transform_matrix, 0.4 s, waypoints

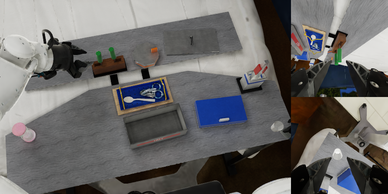R 226 -442 218, 14 10 -98, -56 83 0, 50. L 562 147 313, 29 -65 -70, 92 40 0, 42. Camera 72 65 1143, 35 -8 -93, -22 -98 0
right matrix: -0.814 -0.563 0.145 0.226 -0.554 0.827 0.101 -0.442 -0.176 0.002 -0.984 0.218; gripper: 0.050
left matrix: -0.281 0.915 0.289 0.562 0.646 0.403 -0.648 0.147 -0.710 0.005 -0.705 0.313; gripper: 0.042

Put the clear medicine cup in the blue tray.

right matrix: -0.813 -0.562 0.149 0.233 -0.553 0.827 0.100 -0.441 -0.180 -0.001 -0.984 0.196
left matrix: -0.281 0.915 0.289 0.562 0.646 0.403 -0.648 0.147 -0.709 0.005 -0.705 0.313
